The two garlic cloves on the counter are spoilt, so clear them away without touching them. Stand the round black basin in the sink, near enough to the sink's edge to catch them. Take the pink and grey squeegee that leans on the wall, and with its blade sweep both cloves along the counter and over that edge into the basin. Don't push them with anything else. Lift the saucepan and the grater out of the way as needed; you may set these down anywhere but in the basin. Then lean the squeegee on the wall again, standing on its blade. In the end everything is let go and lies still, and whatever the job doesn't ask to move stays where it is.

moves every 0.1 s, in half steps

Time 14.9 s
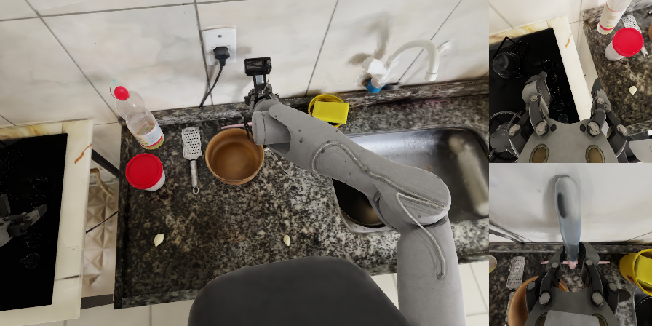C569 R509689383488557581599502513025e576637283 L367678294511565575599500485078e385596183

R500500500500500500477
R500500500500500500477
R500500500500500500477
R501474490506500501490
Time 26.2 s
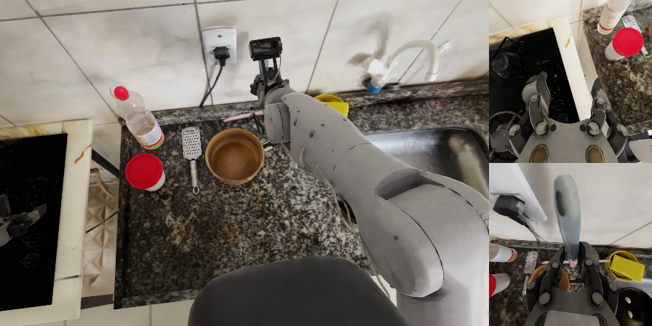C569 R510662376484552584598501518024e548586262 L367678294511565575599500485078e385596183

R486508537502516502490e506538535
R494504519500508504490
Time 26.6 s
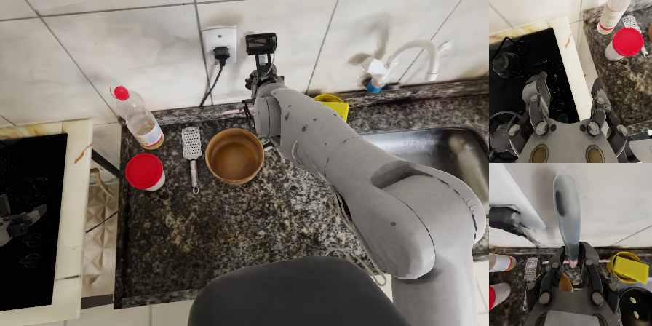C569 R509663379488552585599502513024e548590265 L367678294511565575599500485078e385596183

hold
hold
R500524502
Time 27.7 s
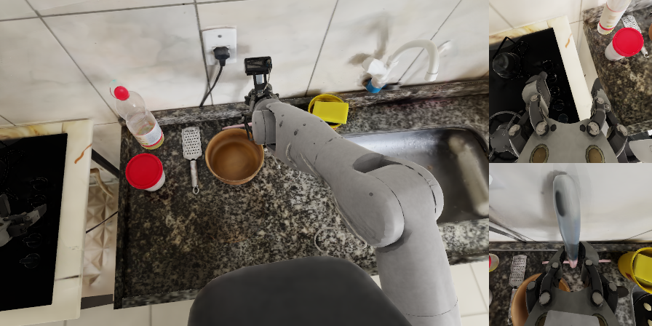C569 R509688382488558580599503513024e549606275 L367678294511565575599500485078e385596183

R498506502
hold
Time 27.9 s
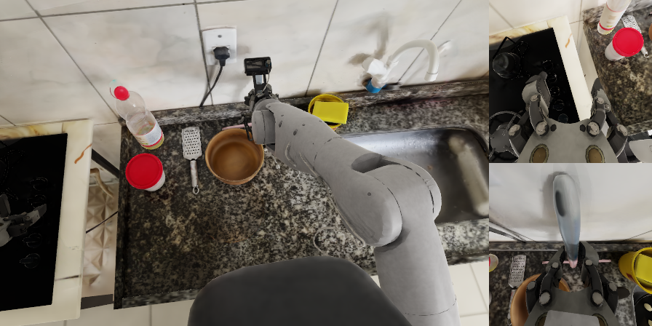C569 R508688382488558580599503513024e549606275 L367678294511565575599500485078e385596183

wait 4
R500500498500500500514
R500500498500500500513
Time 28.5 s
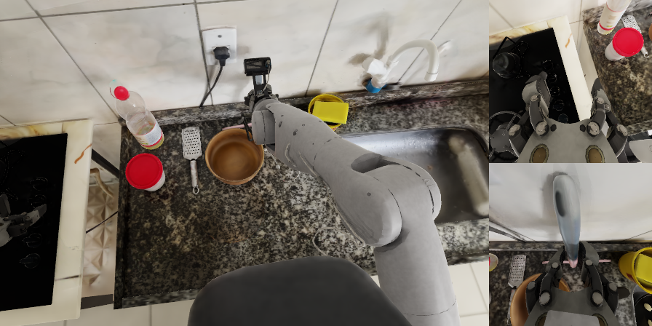C569 R508688382488558580599503513029e549606275 L367678294511565575599500485078e385596183

R501496492500500500535
R501496486500500500527
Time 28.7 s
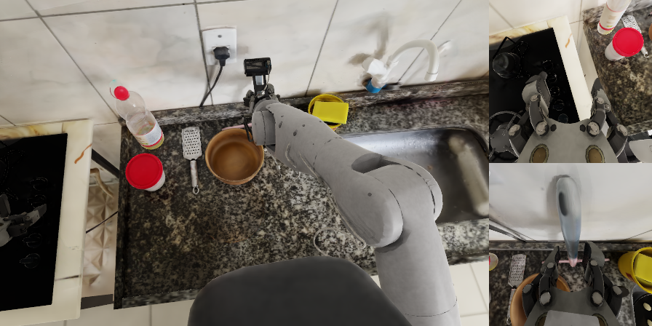C569 R508688381488558580599502513051e550605275 L367678294511565575599500485078e385596183

R508484443500500500518e534454487
R513472401500502500505e551426473
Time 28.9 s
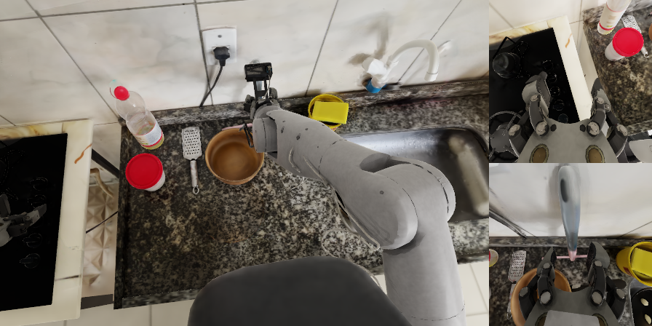C569 R510687374489558581599501513061e552600273 L367678294511565575599500485078e385596183

R512458385498500502518
R512450387498500502517
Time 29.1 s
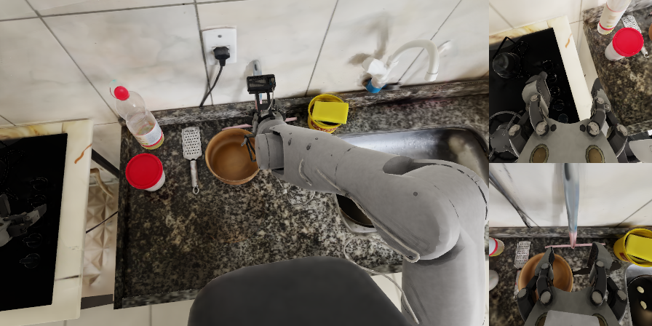C569 R511683363489558580599502512072e557592269 L367678294511565575599500485078e385596183

R515448401500500502526
R511450411500498502517
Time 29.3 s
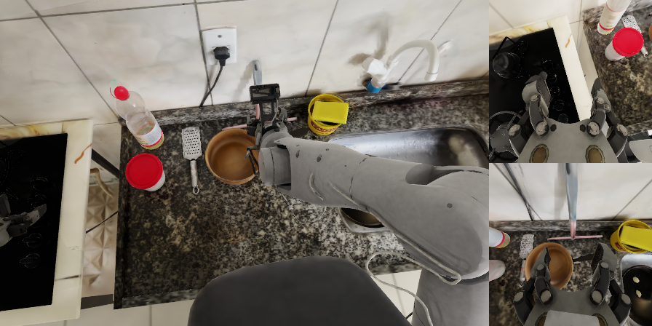C569 R512678353488558580599502513087e560585264 L367678294511565575599500485078e385596183

R509462435500500500516
R505472456500500500509e528476479
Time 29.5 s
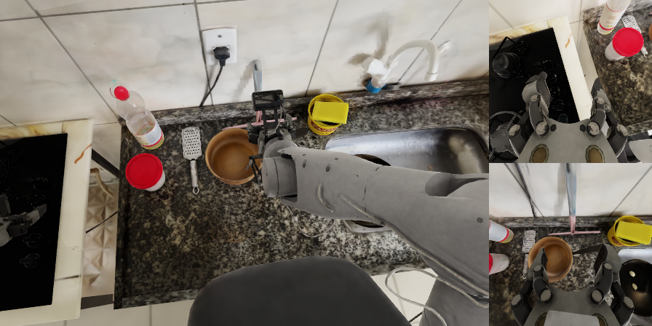C569 R513674347489558580599502513097e563581261 L367678294511565575599500485078e385596183

R500488478500500502505e521492494
R501496492
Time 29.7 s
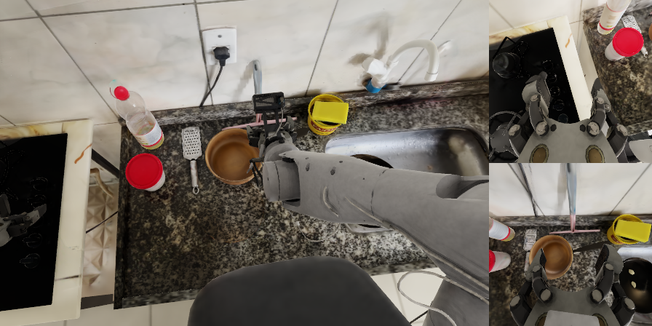C569 R513674345488558580599502513099e564580260 L367678294511565575599500485078e385596183

hold
hold
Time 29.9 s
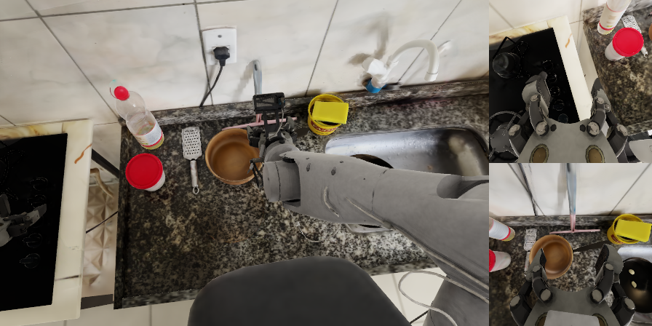C569 R513674345488558580599502513099e565580260 L367678294511565575599500485078e385596183

hold
hold
